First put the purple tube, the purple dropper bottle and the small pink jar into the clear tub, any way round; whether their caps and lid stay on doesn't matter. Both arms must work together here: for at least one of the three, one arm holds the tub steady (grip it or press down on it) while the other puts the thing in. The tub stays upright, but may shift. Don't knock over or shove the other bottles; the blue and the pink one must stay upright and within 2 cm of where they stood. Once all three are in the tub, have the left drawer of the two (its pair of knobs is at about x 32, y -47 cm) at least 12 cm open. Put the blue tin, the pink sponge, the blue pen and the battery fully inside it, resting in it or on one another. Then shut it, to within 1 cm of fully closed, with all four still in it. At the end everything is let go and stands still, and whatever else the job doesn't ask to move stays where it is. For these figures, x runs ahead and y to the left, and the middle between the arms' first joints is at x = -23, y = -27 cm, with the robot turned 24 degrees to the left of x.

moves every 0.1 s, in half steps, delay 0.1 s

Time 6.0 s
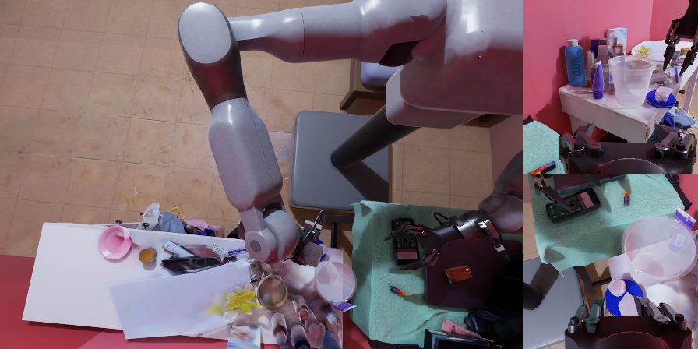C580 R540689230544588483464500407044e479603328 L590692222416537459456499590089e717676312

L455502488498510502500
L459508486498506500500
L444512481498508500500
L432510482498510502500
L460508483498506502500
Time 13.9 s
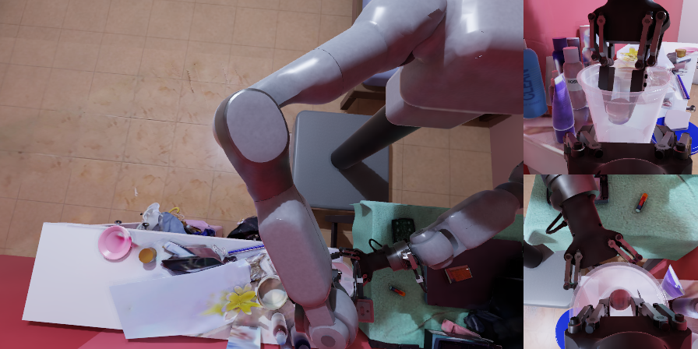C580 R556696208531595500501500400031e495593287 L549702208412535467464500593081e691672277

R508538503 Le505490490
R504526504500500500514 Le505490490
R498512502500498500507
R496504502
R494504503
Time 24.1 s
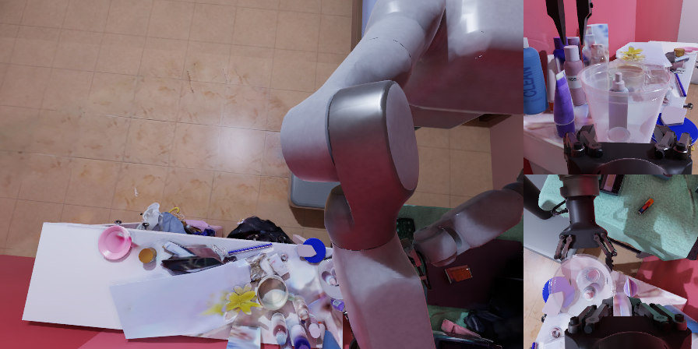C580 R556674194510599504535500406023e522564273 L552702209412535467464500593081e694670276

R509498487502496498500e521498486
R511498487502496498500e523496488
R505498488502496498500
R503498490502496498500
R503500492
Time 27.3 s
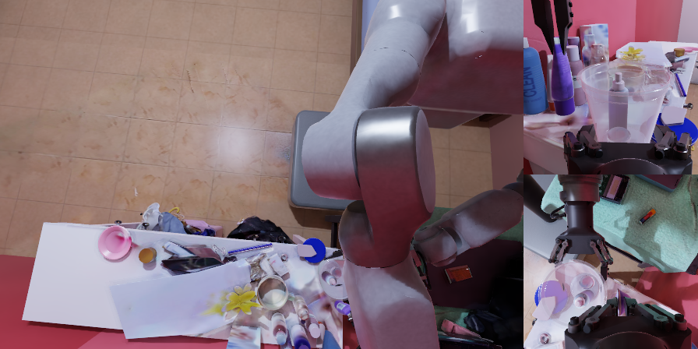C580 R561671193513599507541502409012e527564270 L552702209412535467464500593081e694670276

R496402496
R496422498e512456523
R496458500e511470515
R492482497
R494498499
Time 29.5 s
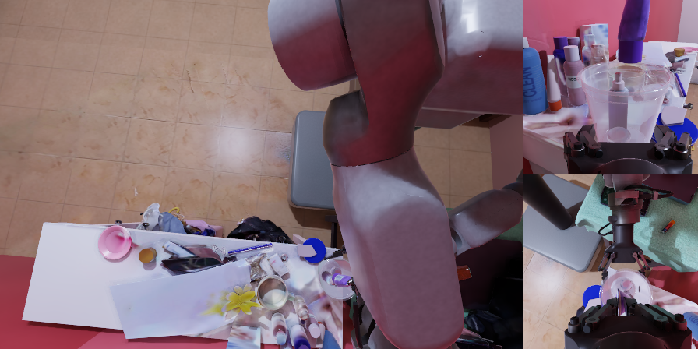C580 R555658216513599504536499407012e517547292 L552702209412535467464500593081e694670276

R497576516
R499580512
R501550508
R499548506
R495570510
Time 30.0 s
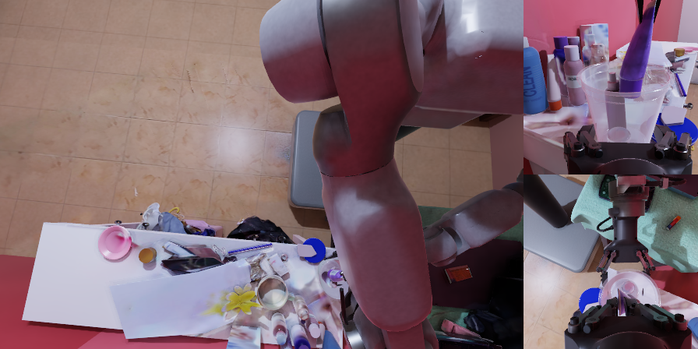C580 R556669216514599503536497407013e516549290 L552703209412535467464500593081e694670276

R500500500500500500490
R500500500
R502496500
R502488500
R502492498
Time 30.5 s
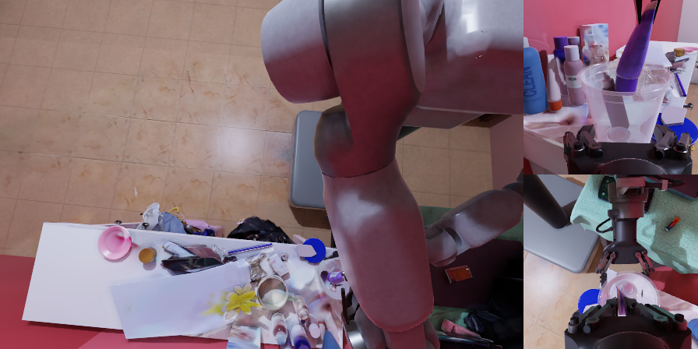C580 R556668216514599503536498407012e516549290 L552702209412535467464500593081e694670276

R502496498
hold
R503492506507500493514
R501486514515500489513
R499488510515500489510
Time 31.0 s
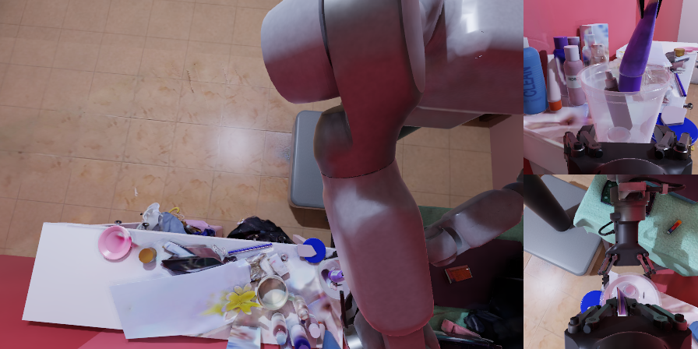C580 R556666218517598509536502407021e516550289 L552702209412535467464500593081e694670276

R497494508513500491500
R499498510511500491500
R498500504506502495500
Re504498498
hold
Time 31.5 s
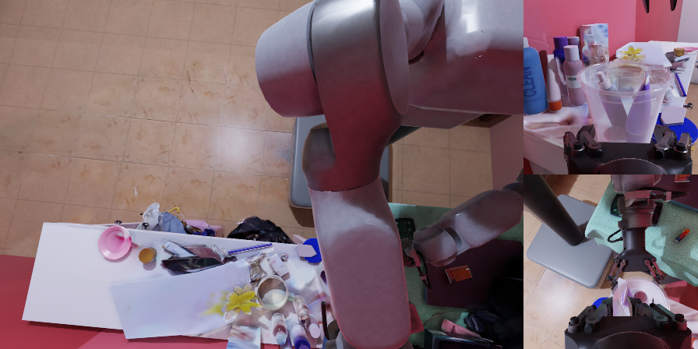C580 R556665220523596516536507407023e515553287 L552702209412535467464500593081e694670276

hold
hold
hold
R502516496496508500500
R501532494494518503500
R502550500492528505500
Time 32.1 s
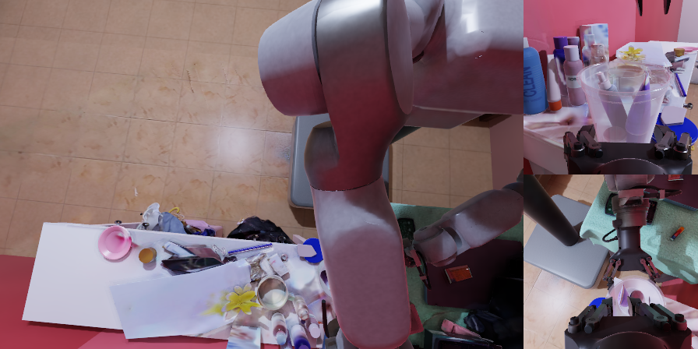C580 R556668218522597512530504405023e515552287 L552702209412535467464500593081e694670276

R502558498490532505500
R504556504494522503500
R505550508498514500500
R507548507500508500500
R509548509
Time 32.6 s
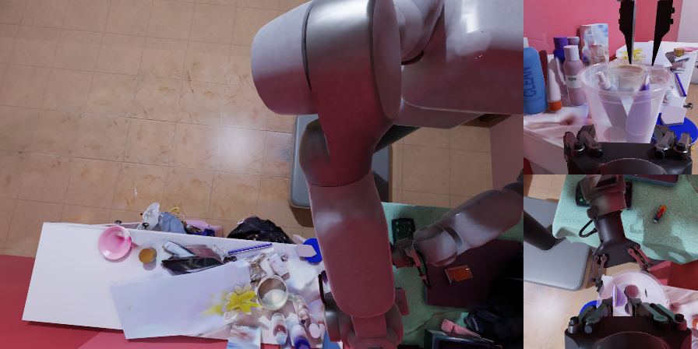C580 R557680216521598501512499401023e514554287 L552702209412535467464500593081e694670276

R507538509
R507528507
R504514504502498500476
R502506504502498500476
R500502502500500500485
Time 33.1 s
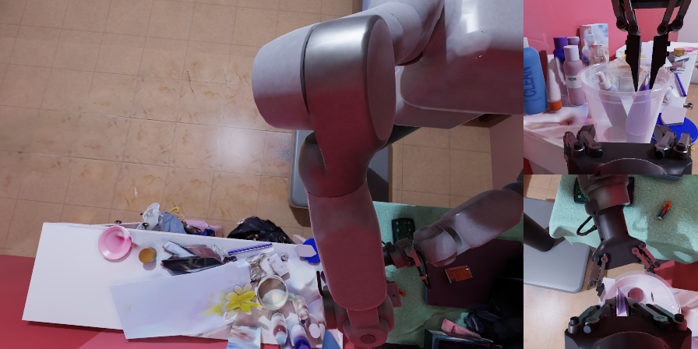C580 R558686217521598502512500401013e514556285 L552702209412535467464500593081e694670276

R500500502500500500488
R500500502500500500488
R500500502500500500488
R500486502
R500472502
R500454500
R502444502
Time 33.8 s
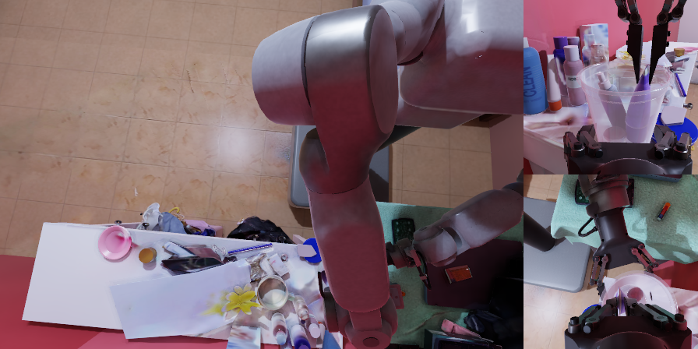C580 R557681218521598503512500401013e514554287 L552702209412535467464500593081e694670276

R502442500
R502444498
R502466500e489496515
R502486498e489504507
hold
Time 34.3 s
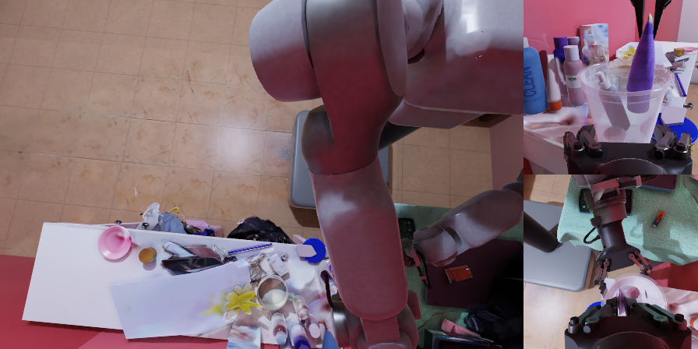C580 R558671217521598502512499401013e514551290 L552702209412535467464500593081e694670276

hold
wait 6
R500520500
R502542502
R502550504
R500546504
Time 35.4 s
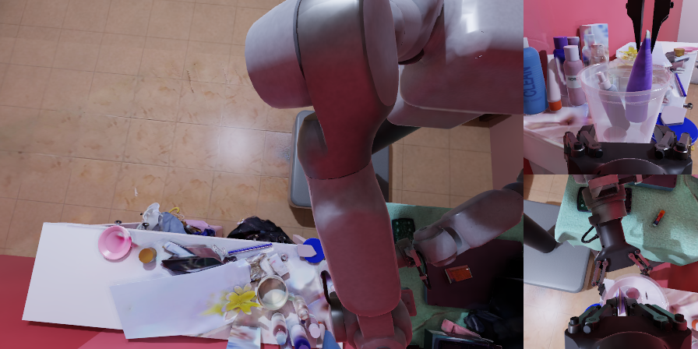C580 R558677218521598502512499401013e513554289 L552702209412535467464500593081e694670276

R498536502
R498530502
R498528500
R498528500
R498516500500500500514
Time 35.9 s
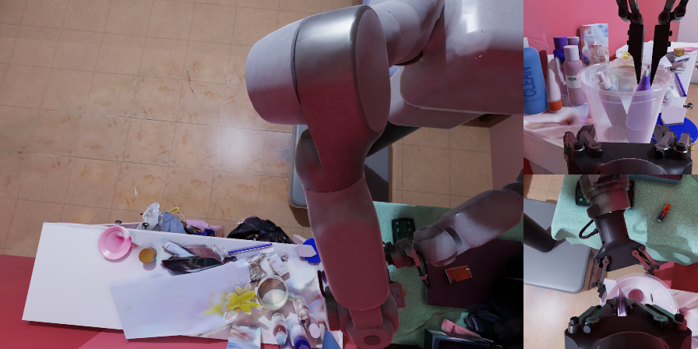C580 R558685218522598502512500401013e513557286 L552702209412535467464500593081e694670276

R498506500500500500512
R498502498500500500510
hold
hold
hold
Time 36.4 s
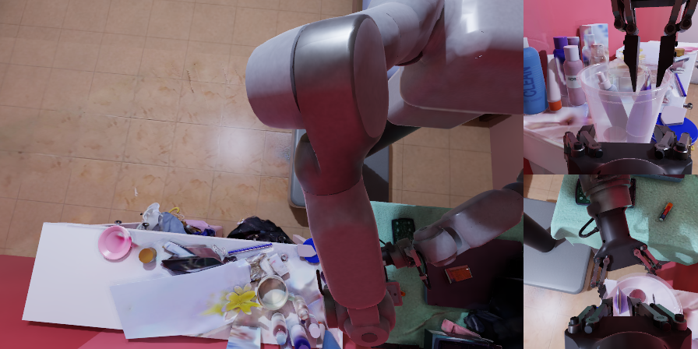C580 R558685218522598502512500401023e513557286 L552702209412535467464500593081e694670276

hold
R492474499
R488448499
R481442488497506492500
R474450480499510486500
R472472482501512484500
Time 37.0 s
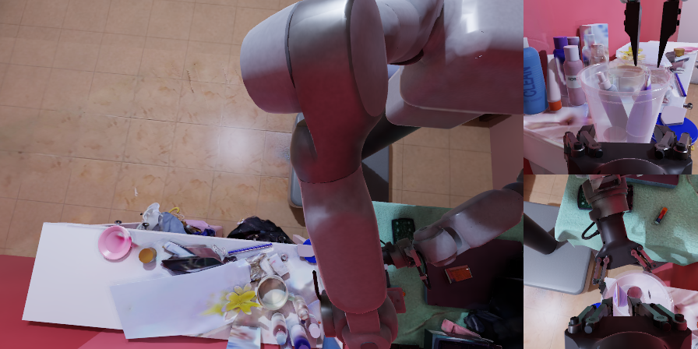C580 R555676217526597502510500400023e510556290 L552702209412535467464500593081e694670276

R481488484501510488500e471524513
R487498491501508490500
R491498491499506490500
R491496491499506490500
R491496491501506490500
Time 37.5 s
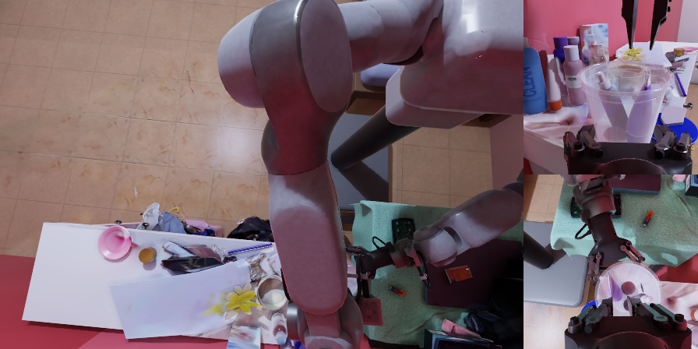C580 R551675214535594501503499400023e505560292 L552702209412535467464500593081e694670276

R493498493501504492500
R498498496
R502498500
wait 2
Re481522508
Re463546513
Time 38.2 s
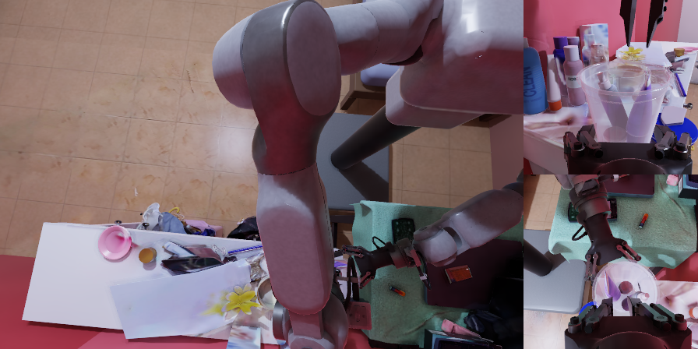C580 R550674213537593501502500400023e502564293 L552702209412535467464500593081e694670276

Re455562516
R504502500e459566514
R504502500e463568513
Re467570511
Re471572511
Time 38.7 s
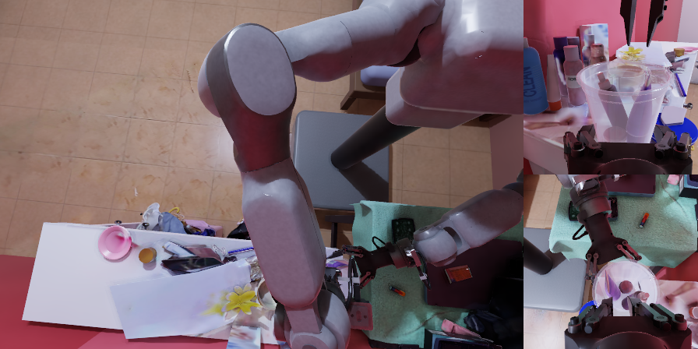C580 R550674214537593501502500400023e494578296 L552702209412535467464500593081e694670276

Re475574508
Re479576508
Re482578506
R504502500e488578503
R504502500e494556503
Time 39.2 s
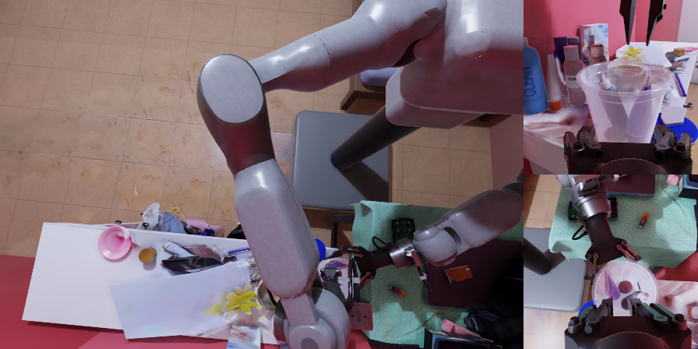C580 R550674213537593501502500400023e489594297 L552702209412535467464500593081e694670277

R504504502
hold
hold
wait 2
R495500506498510496500
R489500513497518490500
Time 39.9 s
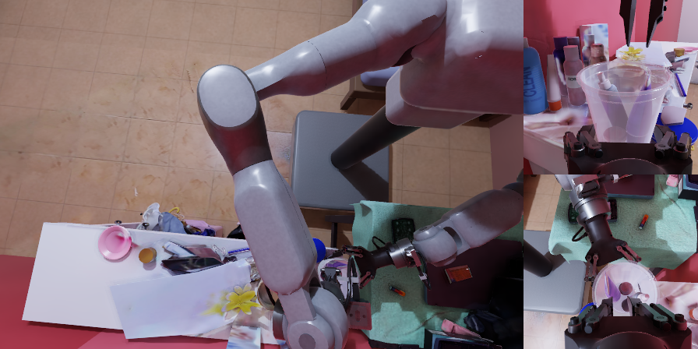C580 R551674214539592499499499400023e487600301 L552702209412535467464500593081e694670277

R482504522497528484500
R478506526494534482500
R475508530494534482500e470508595 L500500500500500500514
R475508530494534480500e476506594 L500500500500500500509
R474510528496536482500 L525492510500500500507
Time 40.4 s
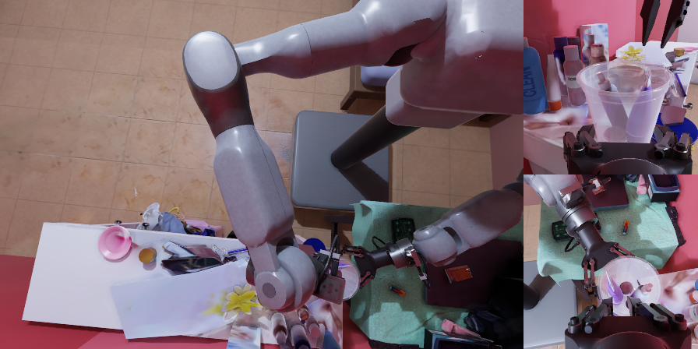C580 R547675218550585482472496404023e481603318 L552702209412535467464500593087e697670277

R475512530496536482500 L548482520
R478516528496532482500 L566480522
R478518528496532482500 L566476524
R484514521497522488500 L548482518
R482520526497524492521 L547488508500506496460
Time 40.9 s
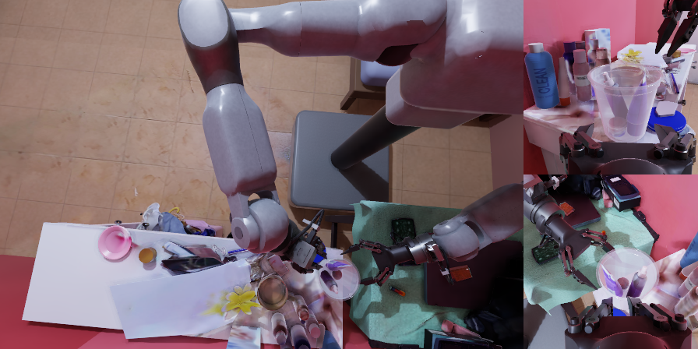C580 R543677223554576465447499415023e479605339 L565697213412534466464500593088e708667280

R478522526495532490521 L558490501501514490460
R473534538495536492515 L574496476498520482460
R469540541494538495500 L569496464496526480475
R473546540494538495500 L568506456496528476487
R473550538495538494500 L572512454498526476495
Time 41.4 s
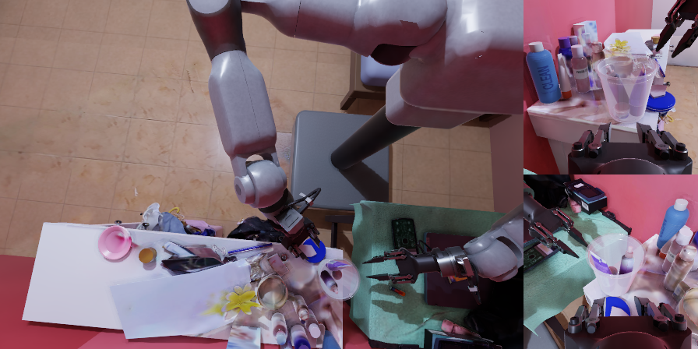C580 R536684229544570443423496436044e481604356 L580697211413546485485504599035e716656274

R486534527500522496500 L545506464499514484500
R488536527498522496500 L547510464499514484500
R480542520494532497500 L556516471500526480500
R488540527500522496500 L545508464497514486500e490476475
R490540527500522496500 L543510462497514486500e484480475
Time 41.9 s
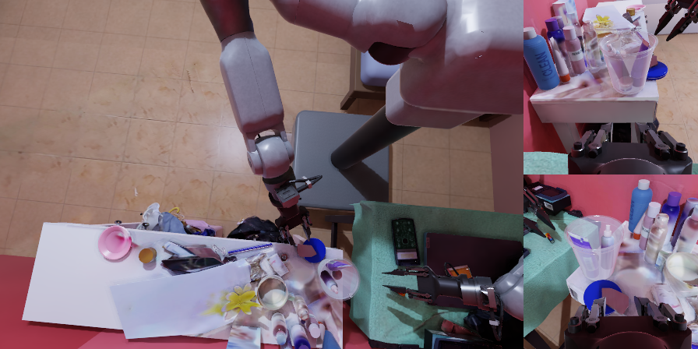C580 R532693234532567432411497455044e483603365 L592697203419558498503507600034e716645265

R480542520494532497500 L552520475500524480500
R492540527500522496500 L541510464499514486500
R492542527500522496500 L543510462499514486500
R482544520494532497500 L554524471500524480500
R494542525500520496500 L541512466499514484500
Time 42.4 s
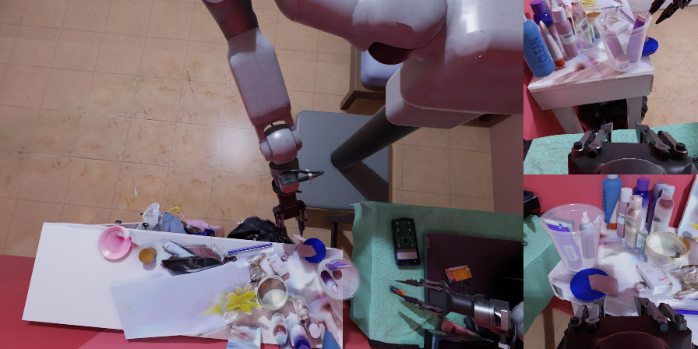C580 R525701237513561422402496481044e483602365 L603702199429569514524505597034e710639258

R502538524500516496500 L539512466499512486500
R489532515496522496500 L542520478501518484500
R496544524500520496500 L544516470499516486500
R503528514500510498500 L528508477499508492500
R503522512500508498500 L523510484499506492500
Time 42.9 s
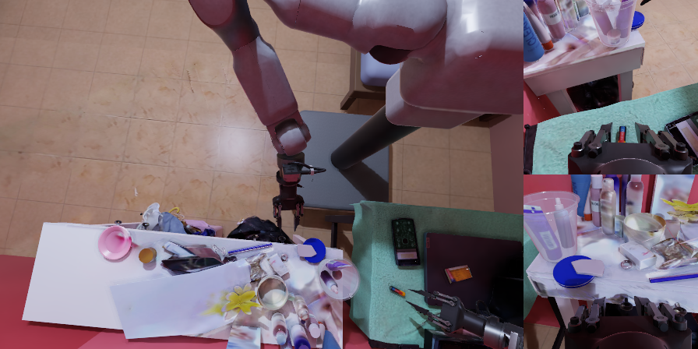C580 R523708241503559419400498495044e481602358 L612704193438576521536503593034e703633251

R495520508498512498500 L523510488499508492500
R495524510500512498500 L523508486499508492500
R499520510502508498500 L521508486501506492500e483474483
R499516508500506500500 L515506489499504494500e485472485
R497514506500506500500 L515506489499504494500
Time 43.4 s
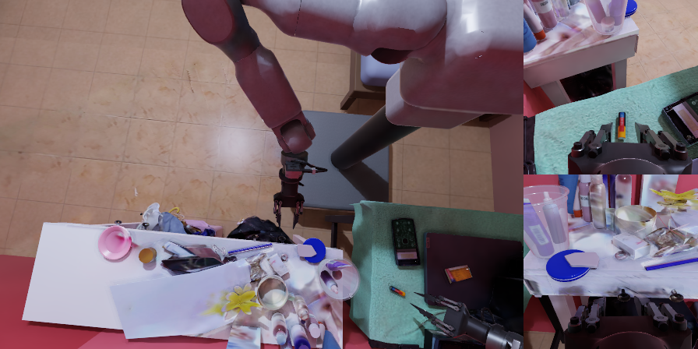C580 R521711242496557418400500505044e480603352 L616705190444579525543501590034e699630249

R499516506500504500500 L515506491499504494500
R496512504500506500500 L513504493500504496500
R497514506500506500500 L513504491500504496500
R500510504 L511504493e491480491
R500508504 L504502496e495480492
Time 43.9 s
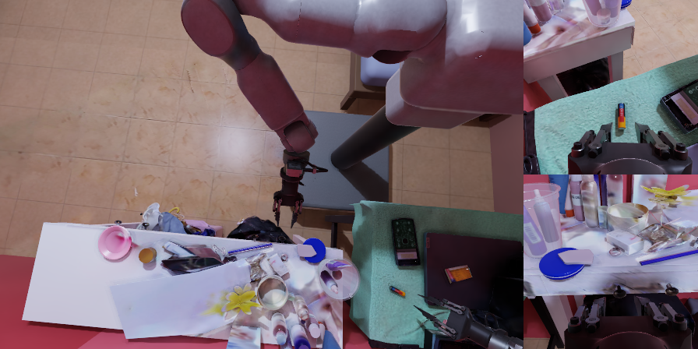C580 R521713243493557418400500509044e479604348 L618706189447580528546500589034e696628247

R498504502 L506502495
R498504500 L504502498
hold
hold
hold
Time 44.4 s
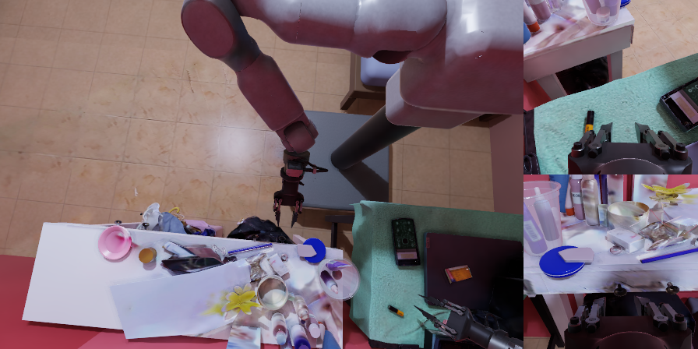C580 R521713243493557418400500509044e479604347 L619707189448581527546500589034e696626246

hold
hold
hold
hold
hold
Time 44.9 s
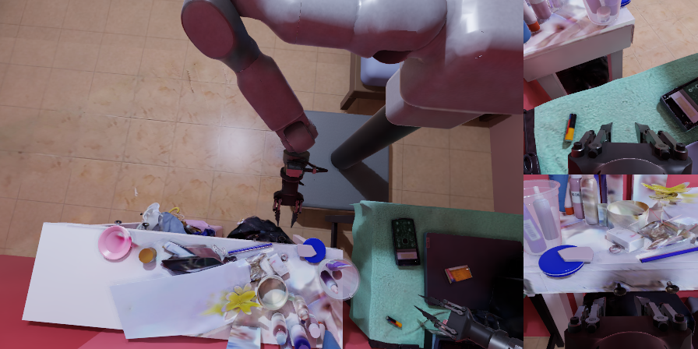C580 R521714243492557418400500509044e479604345 L619707189448581527546500589034e697626247

R497512484 L498500498500490502532
R495522468 L496502496498480504532
R497526460 L494504499499472506522
R500526458 L490506503499468508505
R501522464 L488504505499466510500
